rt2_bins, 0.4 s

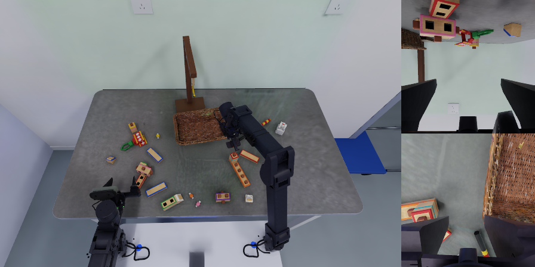R 437 -157 104, 16 1 -99, 96 24 16, 49. L 242 301 122, 98 2 -22, -3 100 -3, 88. Camera -92 -8 955, 56 -2 -83, -3 -100 1

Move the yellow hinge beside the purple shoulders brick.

0 115 94 128 125 134 139 112 128 128 128 128 128 128 0
